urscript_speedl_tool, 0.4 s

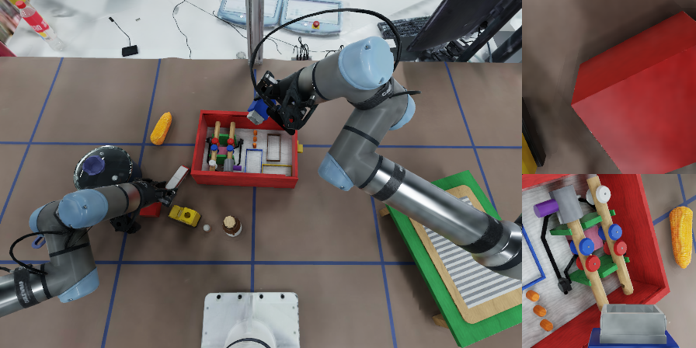R 18 534 403, -51 79 34, -72 -61 33, 50. L -292 766 244, 24 87 43, -87 -1 49, 42. Camera 788, 1 93 36, 100 -1 0

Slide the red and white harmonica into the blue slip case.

speedl(in_tool([0.000, 0.000, 0.000, 0.00, 0.00, 0.00]), a=5) # right
rq_move(225) # right
speedl(in_tool([0.001, 0.000, 0.008, 0.00, 0.00, 0.00]), a=5) # left
rq_move(133) # left
